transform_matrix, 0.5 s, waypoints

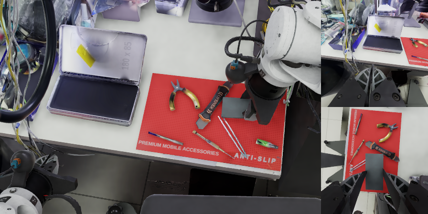R 413 -53 64, 1 26 -97, 100 -5 0, 45. L 295 327 75, 77 1 -64, 2 -100 0, 0. Camera 26 12 856, 43 12 -89, 7 -99 -10
right matrix: 0.043 0.999 0.014 0.413 0.966 -0.045 0.256 -0.053 0.256 0.002 -0.967 0.064; gripper: 0.045
left matrix: 0.643 0.018 0.766 0.295 0.013 -1.000 0.012 0.327 0.766 0.002 -0.643 0.075; gripper: 0.000

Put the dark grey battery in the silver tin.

right matrix: 0.042 0.999 0.010 0.384 0.965 -0.043 0.258 -0.001 0.259 -0.001 -0.966 0.104; gripper: 0.000
left matrix: 0.644 0.018 0.765 0.294 0.013 -1.000 0.013 0.327 0.765 0.002 -0.644 0.075
